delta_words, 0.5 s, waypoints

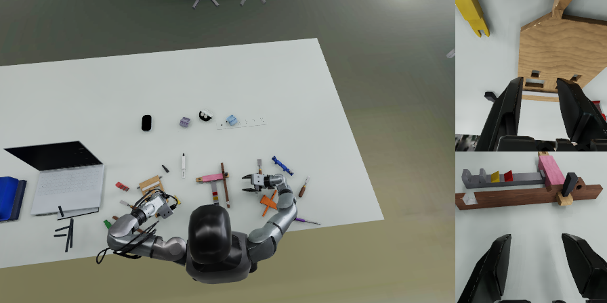R 79 1047 257, -89 46 3, 1 -3 100, 49. L -324 1043 197, -23 92 33, -83 -1 -56, 33. Camera 1083, 0 93 38, 100 0 0

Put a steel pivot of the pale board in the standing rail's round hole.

R right 0 tipaway 0 open 1 L left 86 down 4 away 11 tipnear 7 cw 7 tipright 5 open 1
